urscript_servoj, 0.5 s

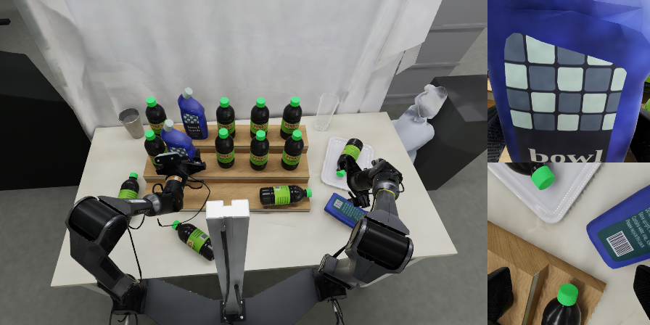R joints -33 79 -48 22 47 30, 276 -399 164, 40 8 -91, -88 -23 -41, 98. L joints -33 98 -37 -36 -47 6, 405 142 200, 96 -10 -27, -5 -98 19, 86. Camera -159 -22 976, 56 -4 -83, -6 -100 0
servoj([-0.5743, 1.3730, -0.8389, 0.3818, 0.8280, 0.5321]) # right
rq_move(3) # right
servoj([-0.5799, 1.7089, -0.6380, -0.6285, -0.8170, 0.1116]) # left
rq_move(35) # left

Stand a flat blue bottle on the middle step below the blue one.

servoj([-0.6762, 1.4536, -0.8137, 0.3023, 0.8545, 0.8784]) # right
rq_move(1) # right
servoj([-0.6177, 1.9660, -0.7777, -0.6196, -1.1226, 0.2143]) # left
rq_move(110) # left
